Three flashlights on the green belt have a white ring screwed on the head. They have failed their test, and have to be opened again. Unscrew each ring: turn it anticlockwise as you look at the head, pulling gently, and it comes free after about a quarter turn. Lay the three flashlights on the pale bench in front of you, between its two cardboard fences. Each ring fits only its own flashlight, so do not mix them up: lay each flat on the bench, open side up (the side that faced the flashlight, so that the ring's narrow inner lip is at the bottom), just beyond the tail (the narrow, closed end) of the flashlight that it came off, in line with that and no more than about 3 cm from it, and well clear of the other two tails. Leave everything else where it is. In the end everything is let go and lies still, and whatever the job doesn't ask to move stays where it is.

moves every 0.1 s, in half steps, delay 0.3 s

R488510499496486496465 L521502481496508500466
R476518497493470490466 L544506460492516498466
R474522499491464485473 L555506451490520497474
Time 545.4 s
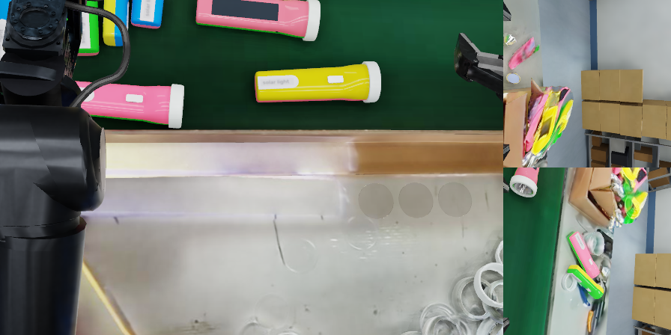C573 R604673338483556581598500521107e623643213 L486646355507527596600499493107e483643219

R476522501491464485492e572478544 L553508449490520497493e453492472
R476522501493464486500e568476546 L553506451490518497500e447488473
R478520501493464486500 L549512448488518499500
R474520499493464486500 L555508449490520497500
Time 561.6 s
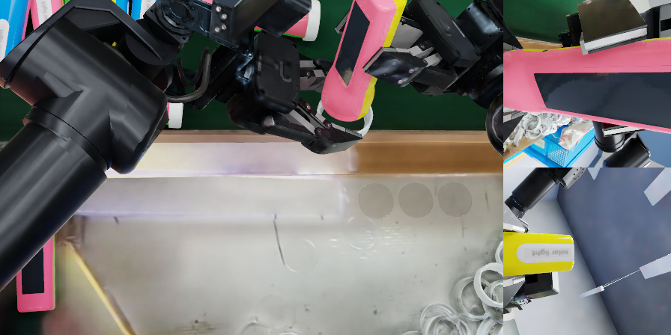C573 R548634312416450479460530587042e629634250 L556663304593532483492472404055e462630240

R508532494514500463490 L462542490501472510490
R507546486514498463490 L460538490503470510490
R507554482512498463490 L461538488503470510490
R507560478512498463490 L459536486503472510490
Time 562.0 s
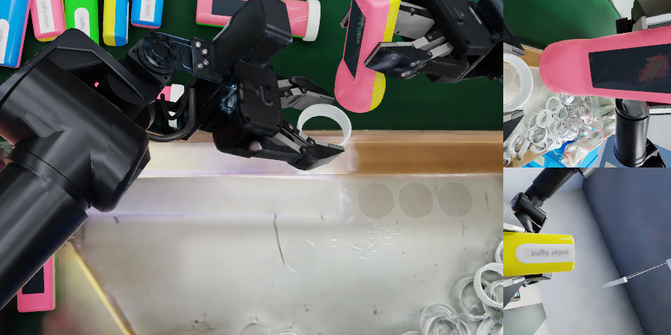C573 R549637314408469477468530590042e635631251 L552671302593537497508472404055e458631233

R507566474512498463490 L459534486501472512490
R506570470512498465490 L459532488501472512490
R506574468512498465490 L459530486503472510490
R503550476505498478490 L472518491502484506490
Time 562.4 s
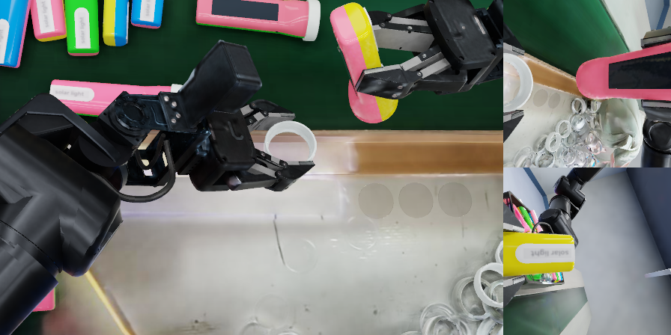C573 R551647312403497476476528593042e642628251 L544679300588544517530475408055e453631221

R503550474505500478490 L474518491502484506490
R501566472510500470490 L468520498506476508490
R504554470505498478490 L474520491502482506490
R501554472505498478490 L474518491502484506490
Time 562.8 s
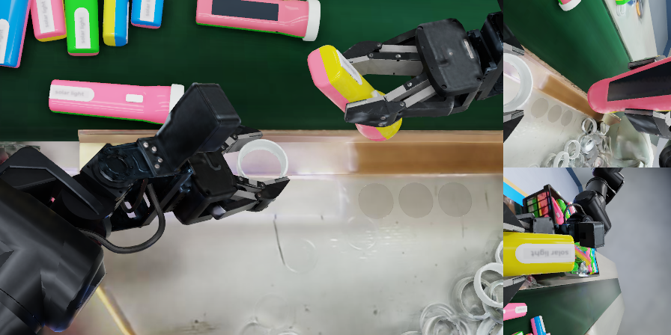C573 R551658308404519477482525595042e647626250 L538684297582549531545478414055e451630211

R502570470510500470490 L468520498504478508490
R500556470505498476490e501506486 L474520495502482506490
R500556470505498478490e497508488 L476520493504482506490
R496568470507500472490 L474520497506476506490
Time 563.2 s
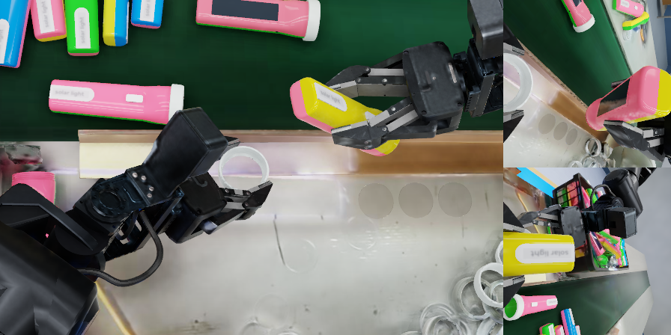C573 R551670305409537480487521597042e649625248 L533689295574552543558483421055e451629205

R496558468505498476490 L480520493502482504490
R494556468505498478490 L480522495502482506490
R495568472509500472490 L472526501506476508490
R493554472505498478490 L480524495502480504490
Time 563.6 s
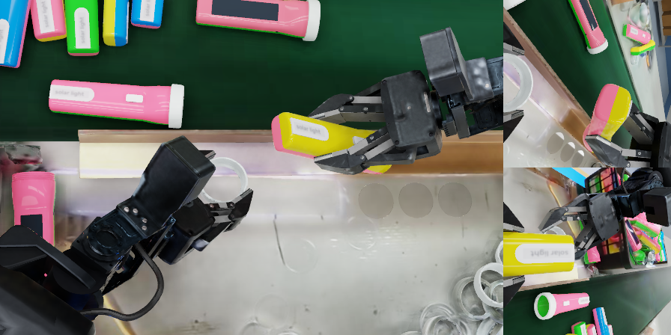C573 R551681300417554483490517598042e649626247 L528694293565554553569486429055e452629198

R489552471505498476490 L480528493502480504490
R489564475512500469490 L476532501506476508490
R485546473507498478490 L482528495502482506490
R485540475505498482490 L488526497502484504490
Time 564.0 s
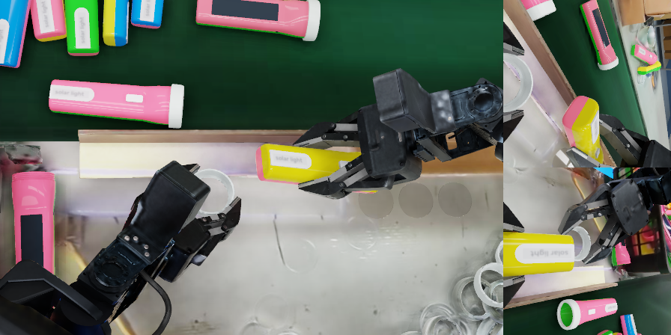C573 R551693296428568487493512599042e647627247 L525699292555556562579491439055e455629192

R491546483507500478490 L488528503504480504490
R485544477505498480490 L490530497502482504490
R489528483503498486490 L494520498502488502490
R493524490503500486490 L494518502502490502490
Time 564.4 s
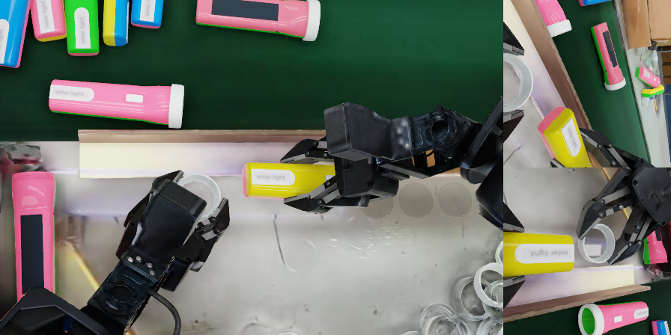C573 R549703293440580492496506600042e643629248 L521704291543556570587495450055e459631188

R494524492505500486490 L494518504502490504490
R491522489505498488490 L496518504502490504490
R493518490503500490490 L496514504502492502490
R494516492502500492490 L496512504502492502490
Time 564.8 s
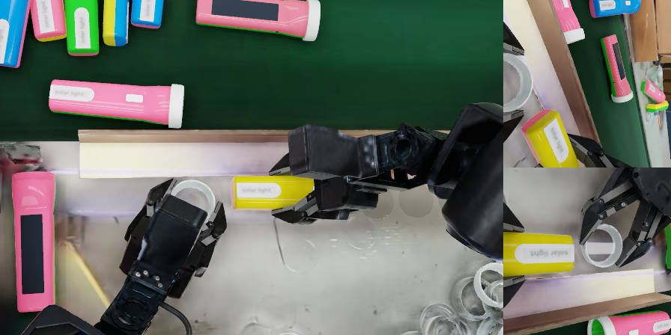C573 R547708291449586495496504600042e638631249 L520709290536556574591498458055e464633186

R496518492502500492490 L494512506502492502490
R496518492503500490490 L496512504502492502490
R496516492501500490490 L496510504502494502490
R496508494500498496514 L498504504502498500514
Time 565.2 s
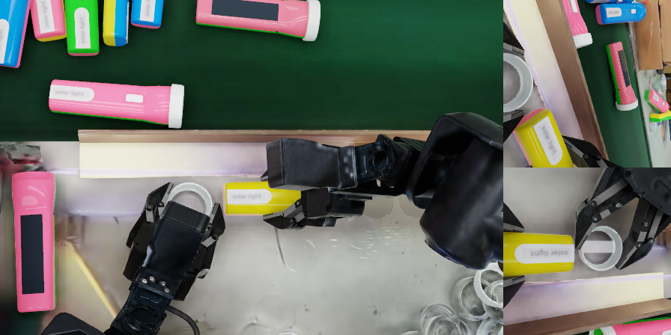C573 R546711290454589497496501600042e635632250 L520712290531556577593499463055e467634186

R500504498500500498514 L496500506502498500511
R502504498500500498513 L496498508500498500509
R504504496 L496498508
R504504496 L496496508
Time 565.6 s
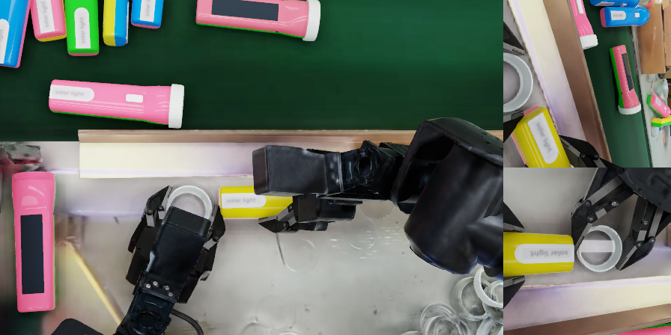C573 R545713290458591498496500600047e632633250 L520714290529556578594500465060e469635186

R504504496 L496496508
R502504496 L498496508
R502504496 L498496506
R502502496 L498498504
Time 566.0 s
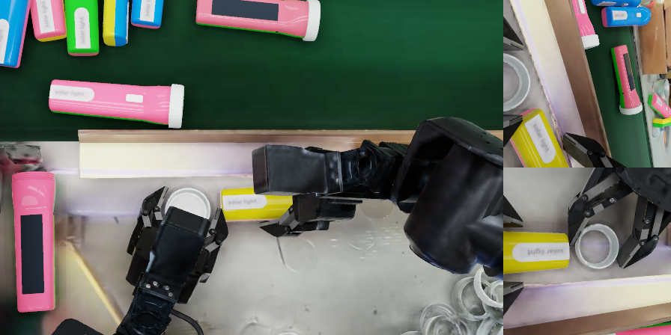C573 R545713290458591498496500600055e632633251 L520714290529556577594499466065e469635186

hold
hold
hold
hold
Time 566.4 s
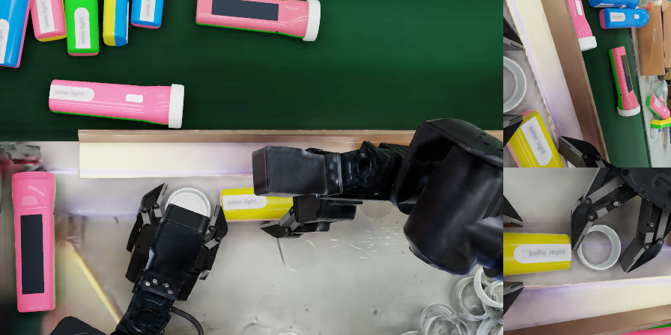C573 R545713290458591498496500600055e632633250 L519714291528556578594500466065e469635185

R508468500 L498468494
R514434501 L497434488
R516426541508502500500 L512412495498510496500
R518438577516504497500 L530412502496518492500
R519460589518504495523 L533414514499518490508
R514472585516504497523 L531426514496516492508
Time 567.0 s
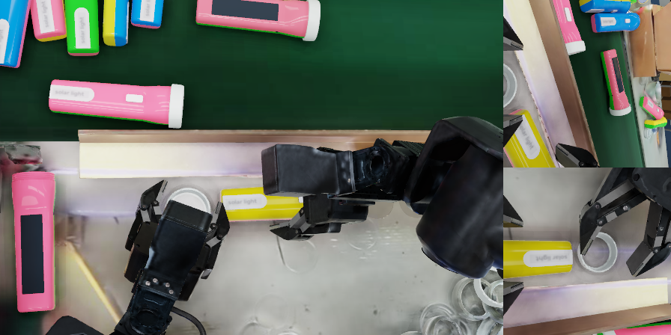C573 R547706290459591498496500600055e635631251 L520706290529557577594499465065e465632184

R514484573512504499516 L525438515498514494506
R512488573512504499500 L527436517498514492500
R512494577514502497500 L529438516496514492500
R510496575514502497500 L527438519500512494500
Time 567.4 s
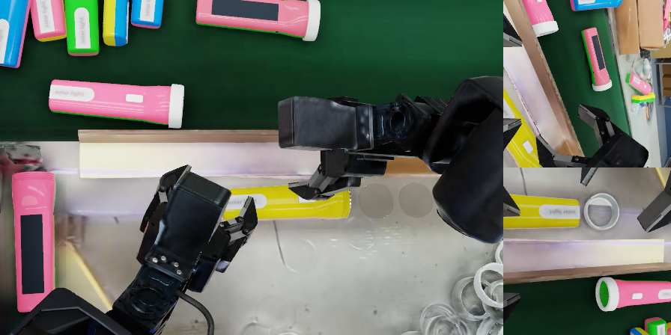C573 R551699304462592508498490600076e636628257 L526691291541557571589492455072e460630186

R510498573512504499500 L527440519500512494500
R510502575512504499500 L529438518496514492500
R510500573514504499500 L525440519498514494500
R510500573514502497500 L527438521500512494500
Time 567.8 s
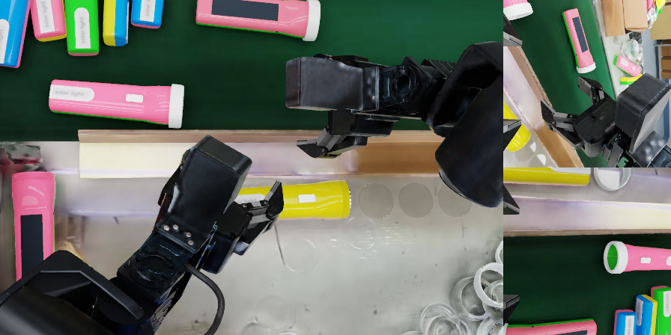C573 R553699318464592517500482598078e634626260 L532679294551557565584485447073e458631191

R510502571512502497500 L529438518498512492500
R508500569512502499500 L527440519498512492500
R504498542508502500500 L515462515500506496500
R504496536506502498500 L511466513502506496500
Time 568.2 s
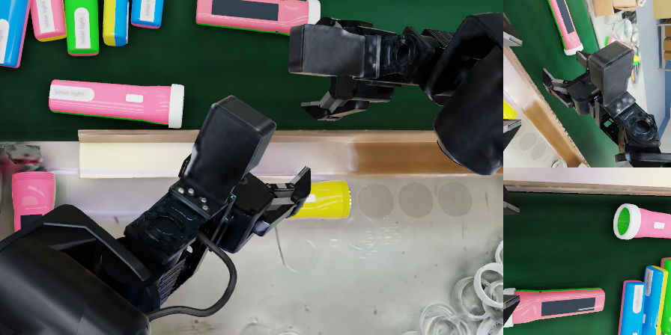C573 R556700332466591525501474596078e632625264 L538668296560556558577479440073e458633198

R502496536508502498500 L514470507500506496500
R502494536508502500500 L511468511500506496500
R503496528506500500500 L512474507500506496500
R503496526 L508478506
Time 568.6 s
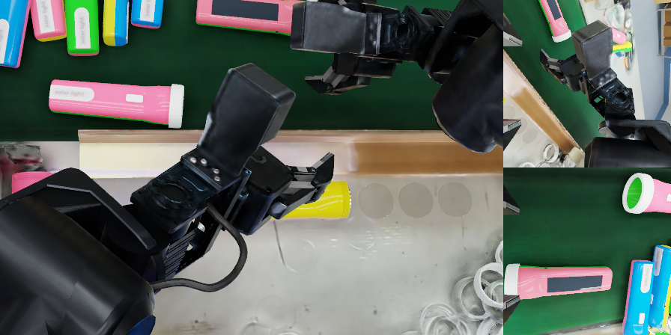C573 R558701340467589530502468595078e629624266 L541661298565555553573476436073e459635204

R501496522504502500500 L508482504500502498500
R499496520 L508482504498504498500
R499494518504500500500 L506482504
R501494520 L506482506500502498500
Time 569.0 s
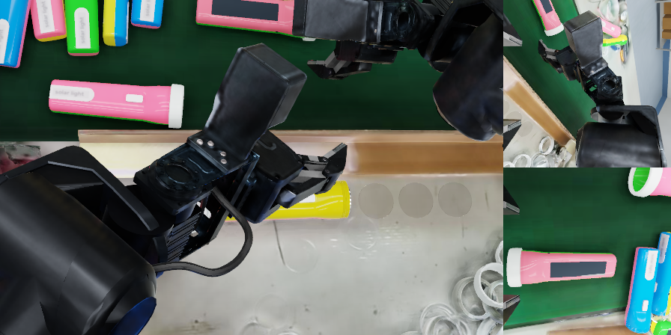C573 R559701345468589533502465594078e628623267 L543656299567553551570474434073e460636208

R499496518504500500500 L506488504
R499496512 L504494504
R496494506 L502498500
R498494504
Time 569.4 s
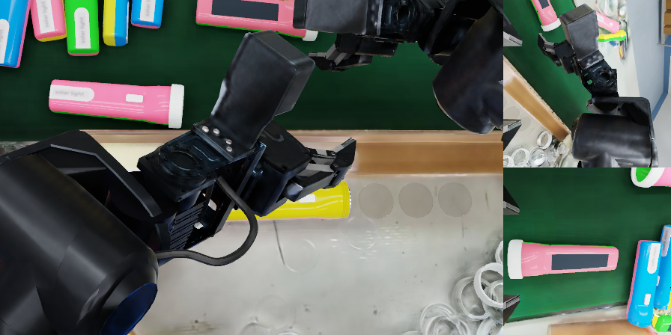C573 R559701348468588535502464593078e627623268 L544653300569553549569473433073e461636211

R498496504
R498496504
R498496504
R498496504
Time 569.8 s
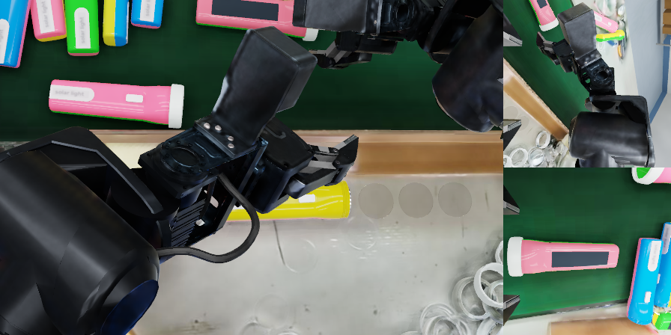C573 R559701348468588536502463593078e626623268 L544653300569553549569473433073e462637211

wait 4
R502520508
R503542516
R507554518
R505554518
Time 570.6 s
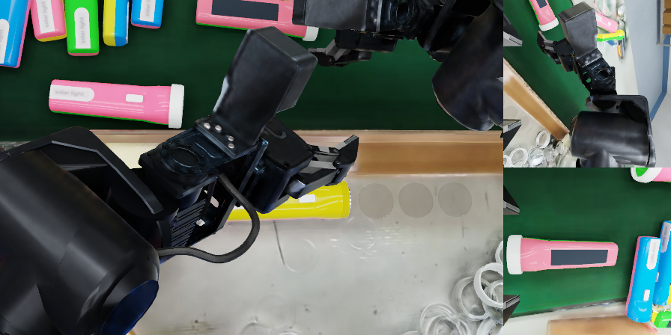C573 R559701349468588536502463593078e625623269 L545653300569553549569473433073e462637211

R505556518
R507558518
R505546514
R503532510
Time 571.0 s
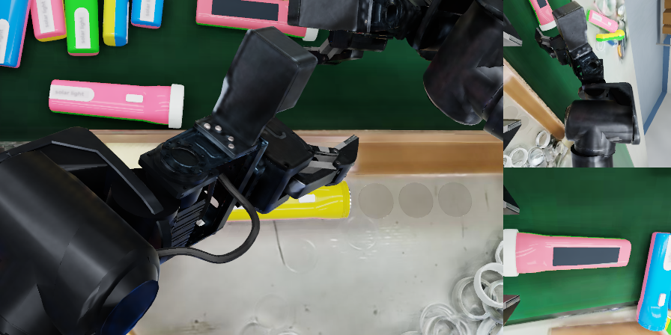C573 R560711353468587537502462593078e618623270 L545653300569553549569473433073e462637211

R500514506500500500460
R500504502500500498460
R500500500500500500460
R500500498500500500460
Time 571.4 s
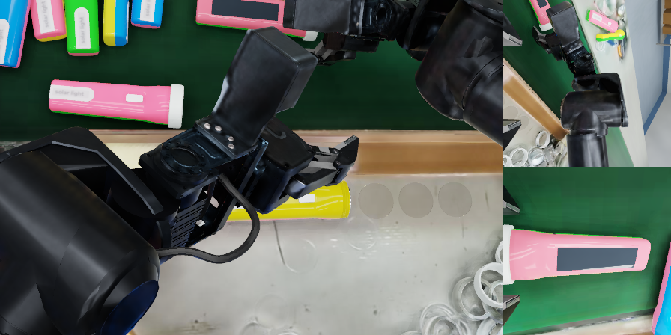C573 R561719356468587536502462593073e608622272 L545653300569553549569473433073e462637211

R500502498500500500460
R502502498500500500460
R519498475498512500490
R537494452498526500490
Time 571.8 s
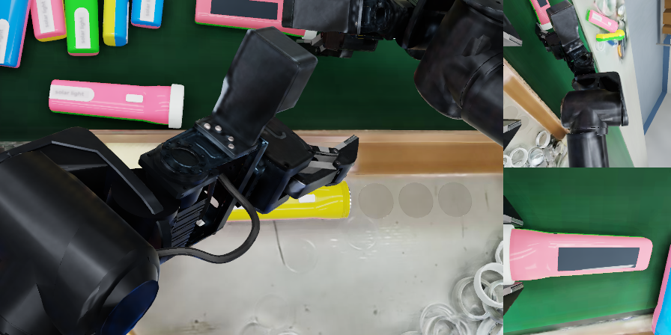C573 R560719357468587537502462593056e608622272 L545653300569553549569473433073e462637211

R532498454500520502490
R529502451500518502490
R532500456500522500490
R530502454498522502490
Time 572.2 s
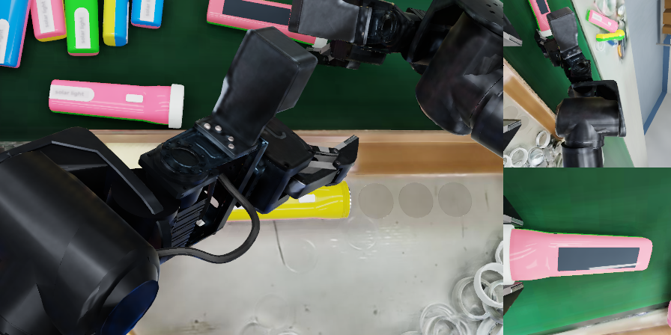C573 R565718352473588540512462592056e616625268 L545653300569553549569473433073e462637211

R518504471498512502490
R515504479500510502490e519504489
R517502481500512500490e517502489
R517504479500508498490
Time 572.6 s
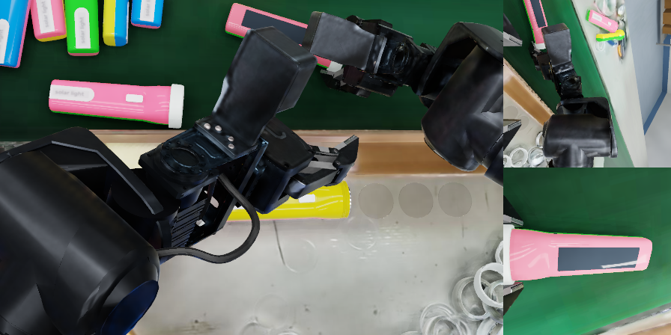C573 R570718344478588543524462589056e624629261 L545653300569553549569473433073e462637211

R511504481500508500490
R513502485498508500490
R511502487498506500490
R511500489500506500490
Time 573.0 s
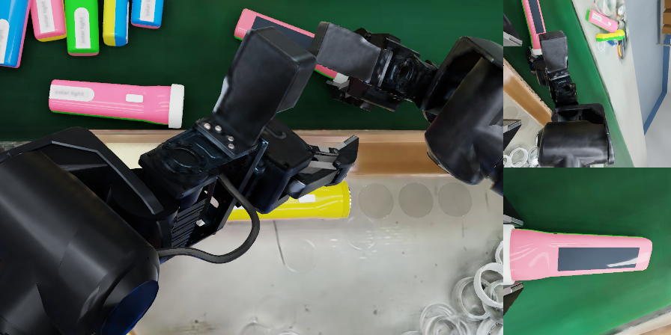C573 R573718340481587545530462587056e627630258 L545653300569553549569473433073e462637211

R513502487500508502490
R511502489500506502490
R506502492500502500517
R502500498500502500517
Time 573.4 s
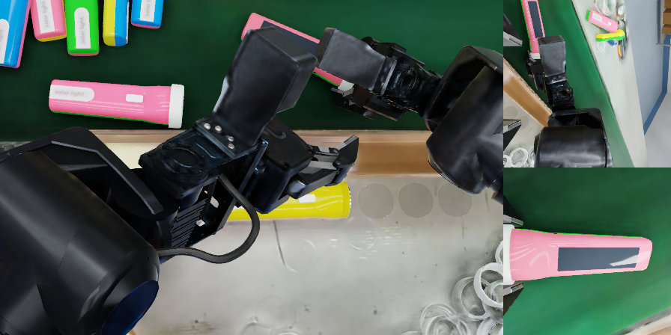C573 R575719338483588545534462586056e628631256 L545653300569553549569473433073e462637211

R502500500500502500515
R502500498500500500505
hold
hold
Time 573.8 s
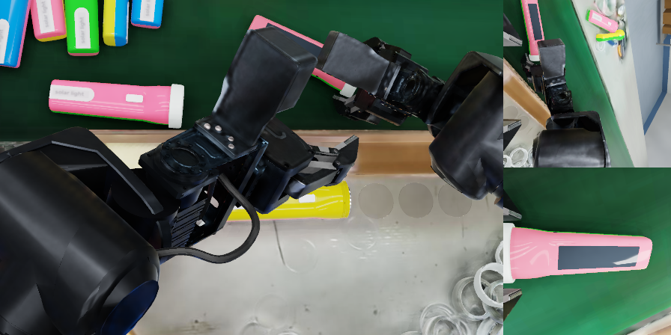C573 R576719337484587546536462585069e629632255 L545653300569553549569473433073e462637211

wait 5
R472492507487500509500
R445482515477500521500
R428474536479502527500
R430482542479502527500
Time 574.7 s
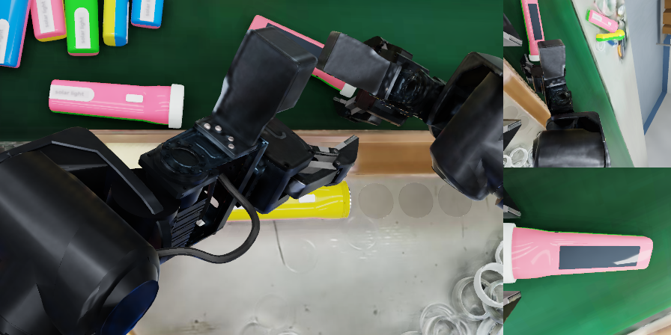C573 R576719336483588543537465586072e628631256 L545653300569553549569473433073e462637211

R458492530487502515500
R466500530487502515500
R455514526477500523500
R462512528485502515500
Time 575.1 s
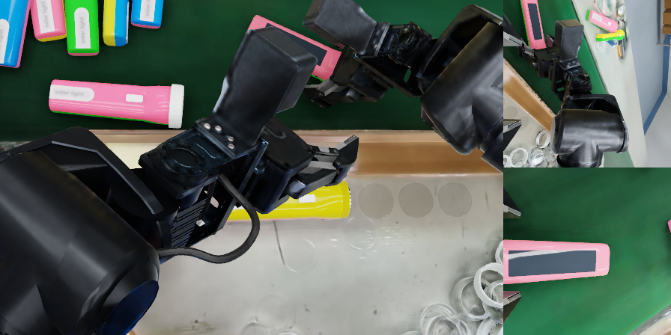C573 R563717340468590528541486590072e620628263 L545653300569553549569473433073e462637211

R475508525
R485504511502500500460
R494498506502500498460
R498496506502500500460
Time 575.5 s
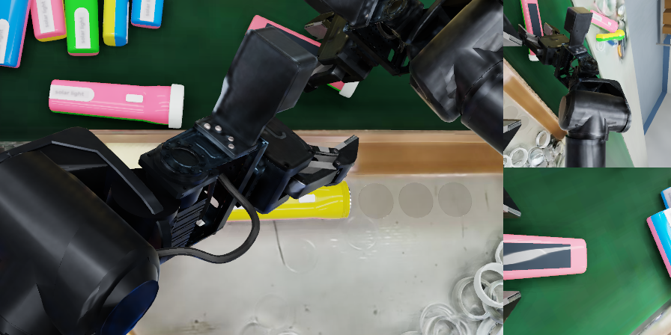C573 R557720344458589519542501591072e610625269 L545653300569553549569473433073e462637211

R498498504500500500460
R500498504500500500460
R500498502500500500460
R498470502
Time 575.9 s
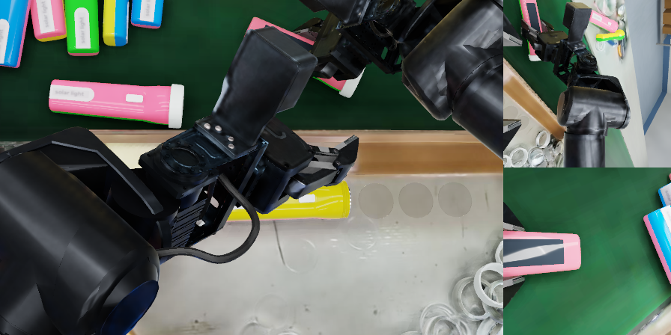C573 R555721344458589519542500591043e607624270 L545653300569553549569473433073e462637211

R500442502
R494426496507502518490
R495428488510504533490e600518463
R507436474510506537490e599520449
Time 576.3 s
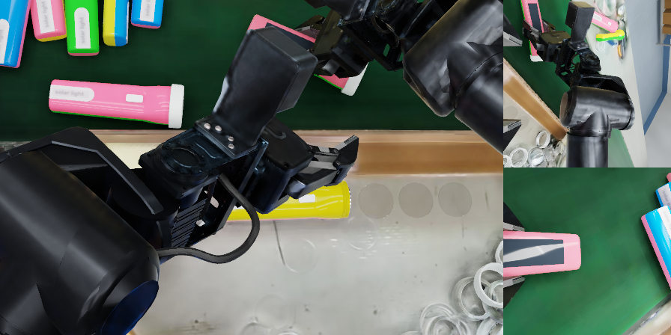C573 R555717344459589519542500591043e610624269 L545653300569553549569473433073e462637211

R507434474512504537490
R500434470512504539490
R500436468510506537490
R500436466510506537490
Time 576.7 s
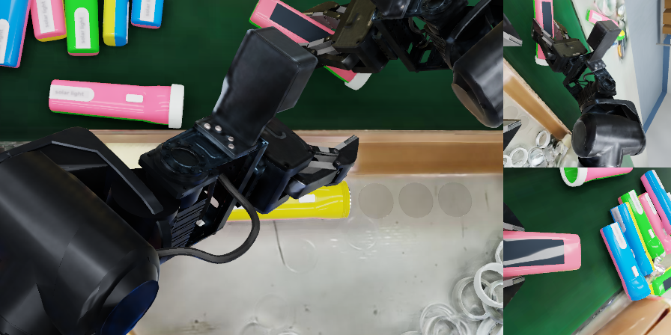C573 R553701342441576526544503590043e627627262 L545653300569553549569473433073e462637211

R500434464510506539490
R500436460510506539490
R500436460510506537490
R498436460510506537490
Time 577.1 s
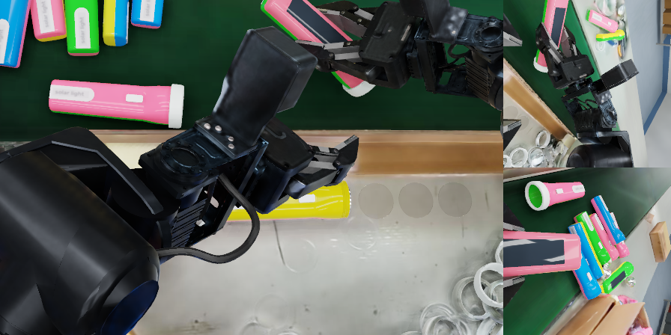C573 R552686337424555534545507589043e638631250 L545653300569553549569473433073e462637211

R498436460510506539490
R496436458510506539490
R496438458510504539490
R496436458510504539490
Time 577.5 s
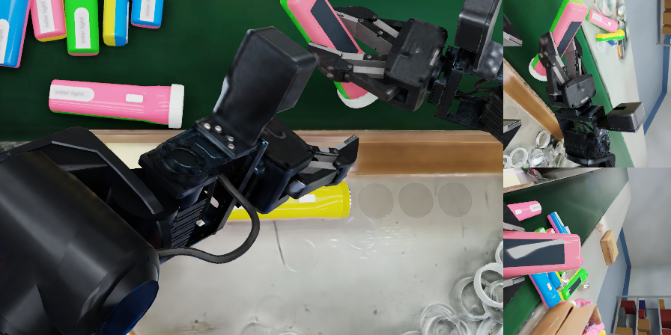C573 R551671330414529541546512588043e643633237 L545653300569553549569473433073e462637211

R496434460510506539490
R494432462510506539490e471520444
R494434462510504539490e463520448
R496432464510506541490
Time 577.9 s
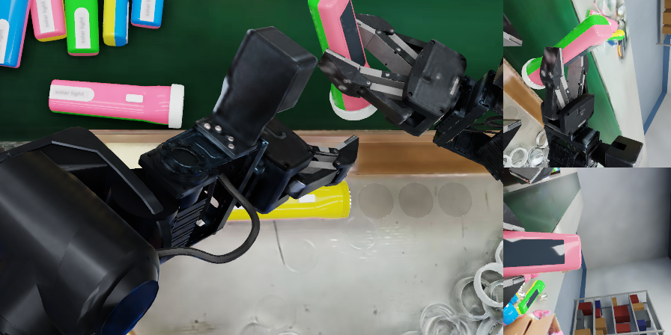C573 R550657322411501545545517588043e643636227 L545653300569553549569473433073e462637211

R496432466510506539490
R497462480505504522490
R498490494500502508490
hold
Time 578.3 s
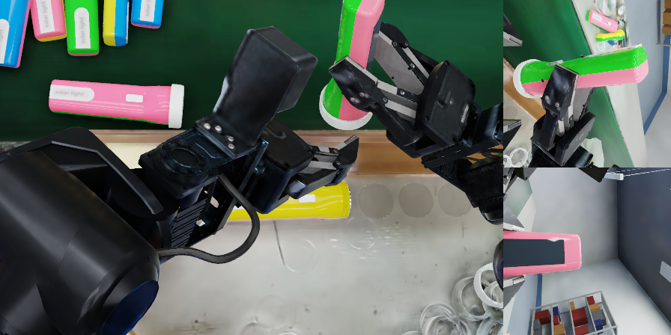C573 R549642315416473547542522588043e637639218 L545653300569553549569473433073e462637211

hold
hold
hold
L519516517500502502500
